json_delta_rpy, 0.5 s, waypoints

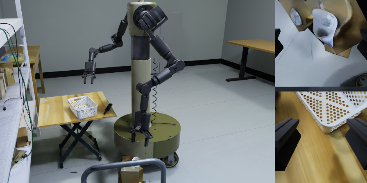R 497 -188 192, 12 70 -71, 98 -18 -1, 51. L 165 632 43, 14 19 -97, 77 -64 -1, 78. Base. Camera 354 1885 848, -13 -93 -34, -99 14 0

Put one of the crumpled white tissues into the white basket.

{"right": {"position": {"x": 0.0, "y": -0.1, "z": 0.0}, "grip": 0.65}, "left": {"position": {"x": 15.3, "y": 11.7, "z": -122.3}, "rotation": {"roll": 0.0, "pitch": 0.0, "yaw": 1.4}}}
